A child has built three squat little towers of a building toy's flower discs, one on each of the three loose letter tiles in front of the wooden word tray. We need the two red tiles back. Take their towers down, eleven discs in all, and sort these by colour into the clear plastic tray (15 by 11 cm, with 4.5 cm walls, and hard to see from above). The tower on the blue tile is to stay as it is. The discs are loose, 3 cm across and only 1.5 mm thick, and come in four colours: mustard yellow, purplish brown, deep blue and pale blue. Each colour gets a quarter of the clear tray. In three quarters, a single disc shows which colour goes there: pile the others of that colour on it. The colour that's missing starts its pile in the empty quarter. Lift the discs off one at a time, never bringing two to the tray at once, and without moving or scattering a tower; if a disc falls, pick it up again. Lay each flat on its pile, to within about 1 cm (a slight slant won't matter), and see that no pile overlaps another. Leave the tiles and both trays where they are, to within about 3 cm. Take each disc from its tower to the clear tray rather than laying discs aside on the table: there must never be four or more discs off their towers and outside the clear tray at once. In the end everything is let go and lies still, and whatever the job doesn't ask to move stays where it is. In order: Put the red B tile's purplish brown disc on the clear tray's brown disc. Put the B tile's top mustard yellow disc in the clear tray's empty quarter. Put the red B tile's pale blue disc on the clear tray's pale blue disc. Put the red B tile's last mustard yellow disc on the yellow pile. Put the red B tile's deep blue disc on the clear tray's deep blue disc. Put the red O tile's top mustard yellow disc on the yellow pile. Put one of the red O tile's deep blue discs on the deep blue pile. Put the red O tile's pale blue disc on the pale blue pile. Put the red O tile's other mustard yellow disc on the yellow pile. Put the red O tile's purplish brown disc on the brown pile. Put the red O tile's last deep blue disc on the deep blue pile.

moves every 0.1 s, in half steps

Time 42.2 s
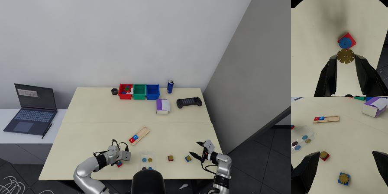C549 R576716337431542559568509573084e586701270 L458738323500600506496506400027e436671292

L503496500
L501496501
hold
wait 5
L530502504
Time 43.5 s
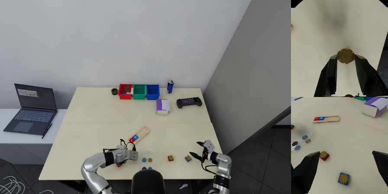C549 R576716337431542559568509573084e586701270 L471738324500600505495505400027e443672299

L568500510
L567500512
L569502512
L565502510
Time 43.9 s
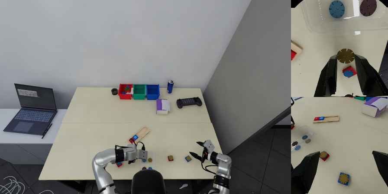C549 R576716337431542559568509573084e586701270 L484738326500600505494505400027e453675306

L567502512
L569502512
L567500512
L567498515
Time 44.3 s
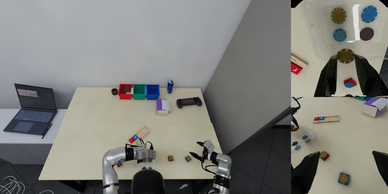C549 R576716337431542559568509573084e586701270 L496739327500600505495505400027e465677309

L572498515
L568498513
L547506515
L533514515
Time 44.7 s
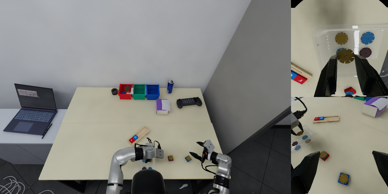C549 R576716337431542559568509573084e586701270 L508739327501600505496505400027e475679310

L519528512
L506538508
L499540507
L502534507
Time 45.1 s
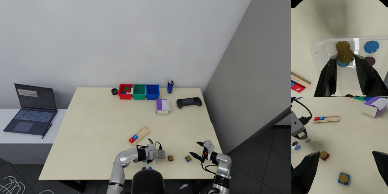C549 R576716337431542559568509573084e586701270 L510745328501600504497504400027e478683310

L500528506
L500524506
L497520506
L500520506
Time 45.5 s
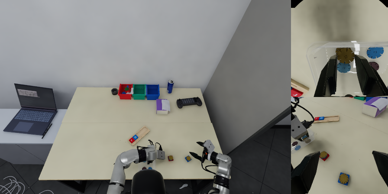C549 R576716337431542559568509573084e586701270 L510748328501600505497505400027e479685309

L499520504
L500520503
L499512504
L499508504
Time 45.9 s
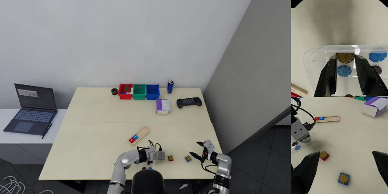C549 R576716337431542559568509573084e586701270 L510751328501600505497505400027e479687309

L497504503
L499504501
L499504501
L497504503
L499504501
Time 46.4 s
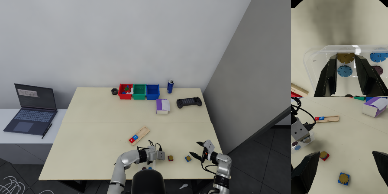C549 R576716337431542559568509573084e586701270 L510751328500600505496505400027e479687309

hold
hold
hold
hold
L500500500499500499514
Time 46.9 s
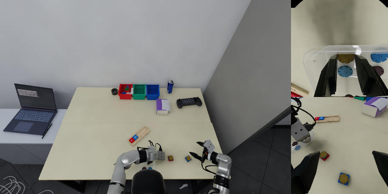C549 R576716337431542559568509573084e586701270 L510751329500600506496506400029e479687309

L500500500499500499509
L500500500499500499505
hold
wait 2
L499466501
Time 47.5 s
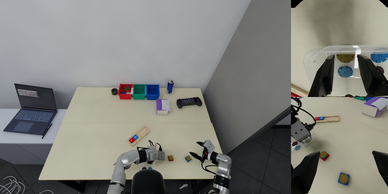C549 R576716337431542559568509573084e586701270 L510751329501600505496505400037e479687309

L500432500
L487422496
L479434488
L452464484
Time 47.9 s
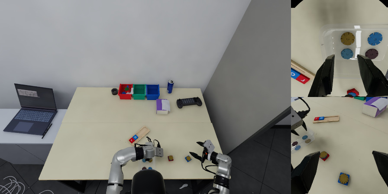C549 R576716337431542559568509573084e586701270 L505740330500600507497507400037e474679310

L438482484
L438494484
L436498483
L433500483
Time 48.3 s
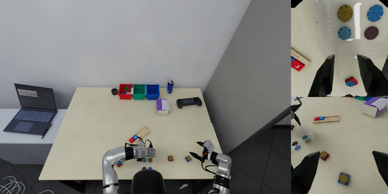C549 R576716337431542559568509573084e586701270 L492738328500600506498506400037e462677309

L436502485
L436502485
L432502487
L433502488
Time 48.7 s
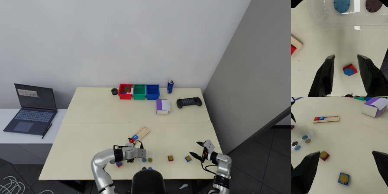C549 R576716337431542559568509573084e586701270 L479738326500600506499506400037e450674304

L438502487
L433502488
L435502490
L440512490
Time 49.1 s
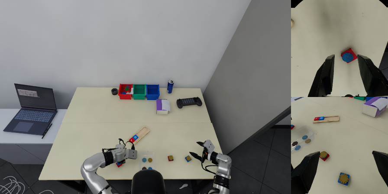C549 R576716337431542559568509573084e586701270 L467738325500600506499506400037e441672298

L448518491
L463516492
L482522496
L491530497
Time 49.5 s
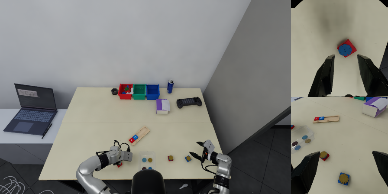C549 R576716337431542559568509573084e586701270 L461741323501600505497505400037e437673294

L493534502
L497528503
L497522503
L497518503
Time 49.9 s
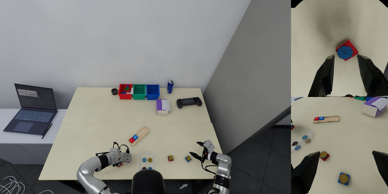C549 R576716337431542559568509573084e586701270 L459747323501600505497505400037e437676294

L499516501
L500516503
L499516501
L501514501
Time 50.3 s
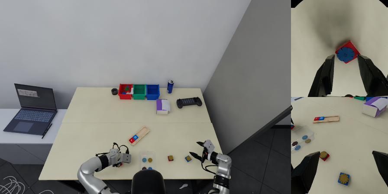C549 R576716337431542559568509573084e586701270 L458750323501600505497505400037e437677295

L501508501
L503504500
hold
hold
hold
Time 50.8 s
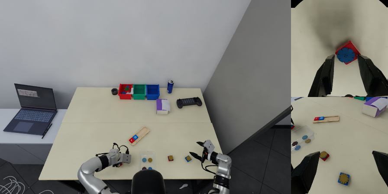C549 R576716337431542559568509573084e586701270 L458750323501600505497505400037e437678295

L503500500500500500485
L503500500500500500485
L503500500500500500492
hold
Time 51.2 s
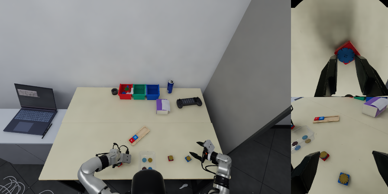C549 R576716337431542559568509573084e586701270 L458750323501600505497505400027e437678295

hold
hold
L501496499500500500506
L501490499
L500446500
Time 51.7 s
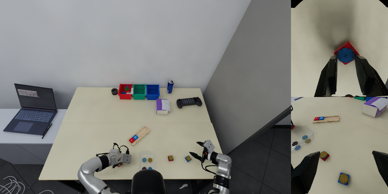C549 R576716337431542559568509573084e586701270 L458749323500600505496505400027e437677294

L500402503
L499420501
L503466494
L501496493
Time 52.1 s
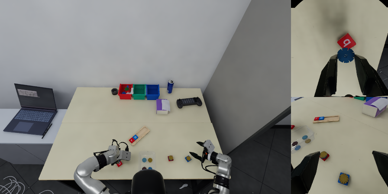C549 R576716337431542559568509573084e586701270 L458738324500600506496506400027e436671292

L499496499
L500496500
L499496501
L500496503
